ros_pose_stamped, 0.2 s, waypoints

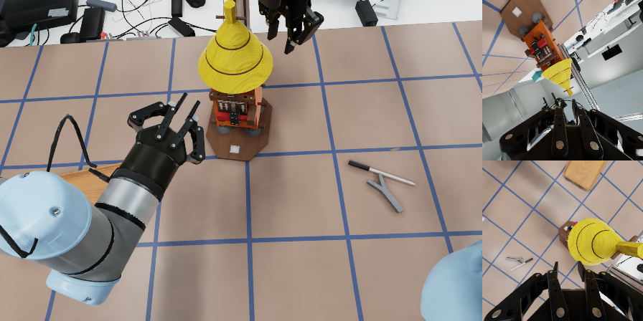R 627 -85 351, -2 9 -100, 78 63 4, 45. L 480 87 364, 92 -37 -11, 37 78 49, 21. Camera 166 -19 798, 42 4 -91, -3 -100 -5
right_pose: {position: {x: 0.6269, y: -0.0846, z: 0.3505}, orientation: {x: -0.431, y: -0.901, z: -0.038, w: 0.028}}
right_gripper: {position: 0.0451}
left_pose: {position: {x: 0.4797, y: 0.0871, z: 0.3637}, orientation: {x: 0.325, y: 0.672, z: 0.047, w: 0.664}}
left_gripper: {position: 0.0214}

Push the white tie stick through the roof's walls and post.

right_pose: {position: {x: 0.6219, y: -0.0936, z: 0.3394}, orientation: {x: -0.391, y: -0.920, z: -0.025, w: 0.024}}
right_gripper: {position: 0.0447}
left_pose: {position: {x: 0.4931, y: 0.0817, z: 0.3747}, orientation: {x: 0.336, y: 0.679, z: 0.058, w: 0.651}}
left_gripper: {position: 0.0003}
